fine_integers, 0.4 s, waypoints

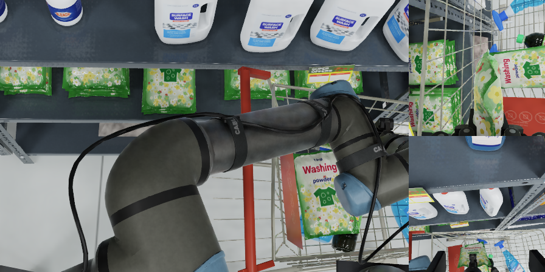R 376 -458 117, 45 0 -89, 0 -100 0, 88. L 326 -421 -381, 34 0 -94, -94 -1 -34, 23. Camera -3 1 717, 28 -6 -96, 6 -99 8
37598,-45759,11691,-30566,84,-7199,8759,32566,-42112,-38143,-20434,20173,-3581,2250

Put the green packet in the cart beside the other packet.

37599,-45759,11691,-30566,84,-7199,8760,32049,-44481,-49685,-20322,19684,-3853,26
